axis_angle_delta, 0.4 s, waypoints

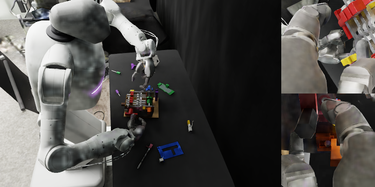R 319 -99 77, -2 98 -17, -69 11 71, 38, tips -49 -72 199, -46 -118 199, -24 -78 97, -5 -82 91, 16 -87 80. L 345 74 191, -66 -20 -72, 73 -42 -55, 47, tips -50 67 199, -48 123 199, -25 77 99, -5 79 94, 14 83 85. Camera 259 -829 1058, 8 68 -73, 99 -12 0

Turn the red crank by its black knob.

right position: 0.0 0.0 0.0; rotation: -0.98 -0.11 -0.16 0.2; gripper: 0.0; thumb: 0.7 -1.1 -0.4; index: 0.5 1.4 -0.5
left position: 0.0 0.0 0.0; rotation: -0.02 -0.66 0.75 0.1; gripper: 4.9; thumb: 0.0 0.1 0.0; index: 0.1 -0.1 0.0
